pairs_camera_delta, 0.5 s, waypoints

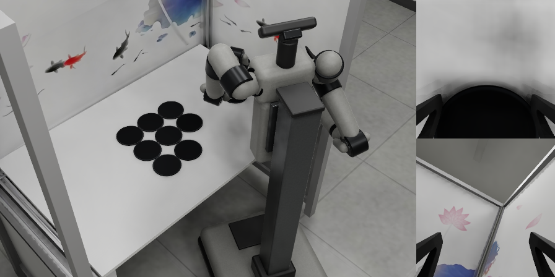R 327 -309 1978, -44 -77 -47, 87 -50 1, 90. L 132 -228 2382, 10 46 88, 94 24 -23, 90. Base. Camera 1573, 0 -69 -72

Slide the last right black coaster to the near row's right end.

R: position x=+0 y=+0 z=+0 rotation rx=+0.1 ry=+0.0 rz=+0.0 grip=-1 | L: position x=-14 y=+23 z=-24 rotation rx=+1.4 ry=+0.2 rz=-0.3 grip=-1
